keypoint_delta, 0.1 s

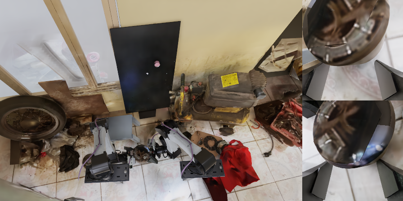R 2 1357 267, -87 49 -8, 10 34 94, 86. L -113 1367 268, 84 49 23, 5 35 -93, 86. Camera 1413, 1 89 46, 100 -1 0

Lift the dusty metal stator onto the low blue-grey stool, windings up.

R502504496496504506505502515 L500501505500501495502495502
